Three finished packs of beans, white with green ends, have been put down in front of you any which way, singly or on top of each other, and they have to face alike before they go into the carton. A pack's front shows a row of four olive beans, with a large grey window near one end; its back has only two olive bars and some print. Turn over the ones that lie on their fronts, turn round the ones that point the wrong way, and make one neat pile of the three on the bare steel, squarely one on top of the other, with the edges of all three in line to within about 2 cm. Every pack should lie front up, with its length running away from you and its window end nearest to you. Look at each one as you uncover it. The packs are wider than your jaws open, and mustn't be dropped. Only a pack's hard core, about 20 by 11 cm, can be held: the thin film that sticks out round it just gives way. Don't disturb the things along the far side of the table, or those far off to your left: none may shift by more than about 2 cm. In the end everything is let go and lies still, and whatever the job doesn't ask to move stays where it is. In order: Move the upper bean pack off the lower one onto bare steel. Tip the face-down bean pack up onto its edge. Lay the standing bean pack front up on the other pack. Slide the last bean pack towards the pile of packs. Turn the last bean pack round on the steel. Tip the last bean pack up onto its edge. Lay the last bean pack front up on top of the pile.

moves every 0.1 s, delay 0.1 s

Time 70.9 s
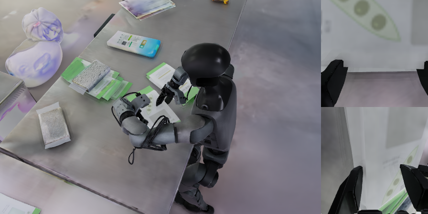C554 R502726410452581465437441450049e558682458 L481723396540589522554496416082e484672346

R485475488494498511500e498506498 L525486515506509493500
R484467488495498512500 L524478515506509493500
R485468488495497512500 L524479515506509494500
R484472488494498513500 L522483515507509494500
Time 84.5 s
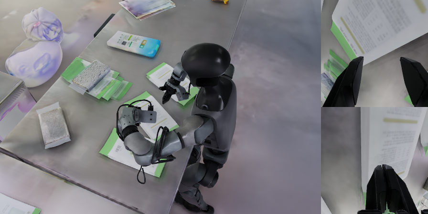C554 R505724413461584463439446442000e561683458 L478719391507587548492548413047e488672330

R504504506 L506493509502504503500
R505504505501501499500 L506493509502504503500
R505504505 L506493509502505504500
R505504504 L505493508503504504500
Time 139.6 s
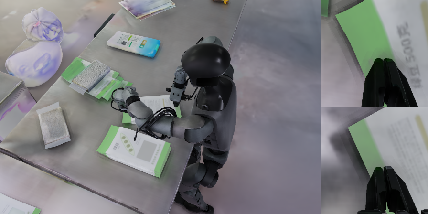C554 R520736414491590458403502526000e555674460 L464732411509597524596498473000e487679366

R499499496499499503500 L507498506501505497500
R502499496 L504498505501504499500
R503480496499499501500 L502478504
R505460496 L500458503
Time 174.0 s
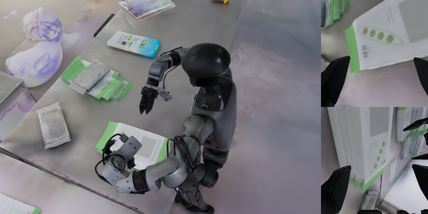C554 R486700382475558423484419444082e529680448 L469697341501574568570547447081e509661310

done
